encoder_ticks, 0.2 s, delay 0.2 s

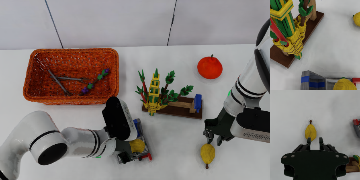R joints 104 93 -77 61 46 62 -20, 323 -219 126, -20 11 -97, 19 98 8, 18. L joints -32 -110 -54 -89 137 -61 -342, 327 -4 68, 23 -46 -86, -94 -32 -8, 39. Camera 110 -6 764, 50 -1 -87, -2 -100 0
3226,3103,1175,2742,2574,2752,1823,18,1688,801,1432,1039,3605,1359,-1843,39

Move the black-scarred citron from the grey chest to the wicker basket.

3226,3103,1175,2742,2574,2752,1823,17,1700,822,1270,841,3603,1123,-1948,0
